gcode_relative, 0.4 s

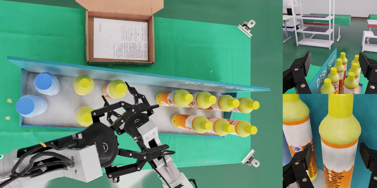R 494 65 172, 85 48 -21, 50 -87 0, 74. L 412 23 447, 22 -98 0, -98 -22 0, 75. Camera 464 180 889, 2 -26 -96, -3 -96 26

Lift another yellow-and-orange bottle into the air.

T1 G91 G1 X4.7 Y1.5 Z1.0 A0.1 B0.1 C0.0 S34.2
T2 G91 G1 X0.0 Y0.0 Z0.0 A0.0 B0.0 C0.0 S75.6
